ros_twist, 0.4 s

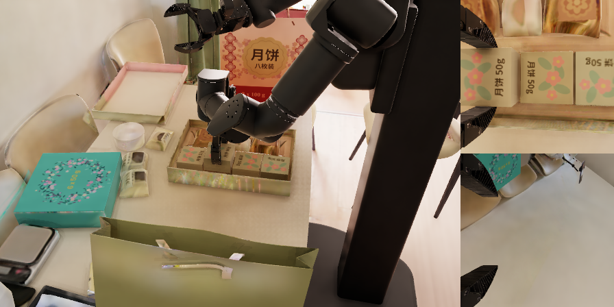R 530 -175 406, 82 58 1, 44 -63 65, 105. L 330 -15 66, 0 0 -100, -1 100 0, 86. Camera 81 1059 966, 15 -76 -63, -98 -19 0

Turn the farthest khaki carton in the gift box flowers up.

right_twist: {linear: {x: 0.000, y: 0.000, z: 0.000}, angular: {x: 0.00, y: 0.00, z: 0.00}}
right_gripper: {position: 0.105}
left_twist: {linear: {x: 0.000, y: -0.001, z: -0.024}, angular: {x: 0.00, y: 0.00, z: 0.00}}
left_gripper: {position: 0.081}
